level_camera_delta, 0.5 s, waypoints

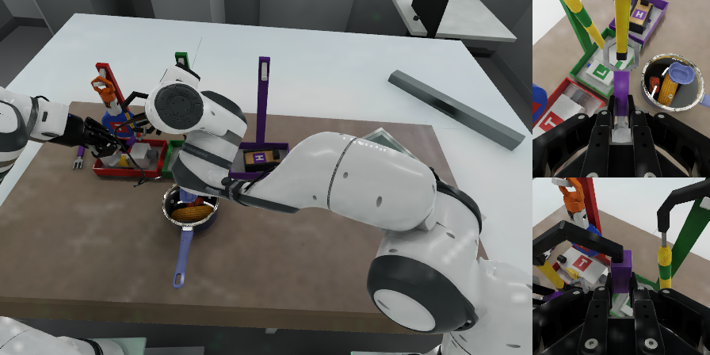R -252 514 551, -41 64 65, 85 1 53, 19. L -358 587 499, 55 76 34, 53 0 -85, 18. Camera 851, 4 82 57, 100 -5 0

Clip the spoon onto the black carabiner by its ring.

R500501500500500500481 L506507503512501482483
